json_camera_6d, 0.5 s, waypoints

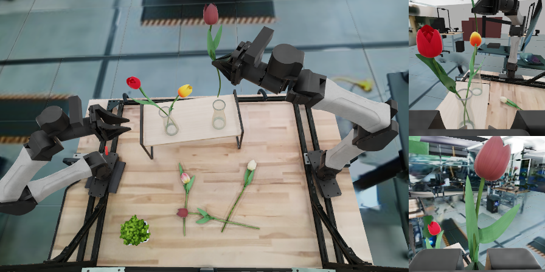R 33 -203 685, -84 -49 23, 54 -78 32, 3. L -260 -36 815, 96 -23 15, 28 86 -42, 30. Camera 1035, -5 -43 -90
{"right": {"position": [0.033, -0.203, 0.685], "rotation": [-0.024, -0.393, -0.919, 0.538, -0.780, 0.319], "gripper": 0.003}, "left": {"position": [-0.260, -0.036, 0.815], "rotation": [0.029, -0.449, -0.893, 0.276, 0.862, -0.425], "gripper": 0.030}}

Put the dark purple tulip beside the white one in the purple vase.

{"right": {"position": [0.033, -0.187, 0.719], "rotation": [-0.048, -0.394, -0.918, 0.537, -0.785, 0.309], "gripper": 0.000}, "left": {"position": [-0.253, -0.029, 0.811], "rotation": [0.030, -0.459, -0.888, 0.310, 0.849, -0.429], "gripper": 0.030}}
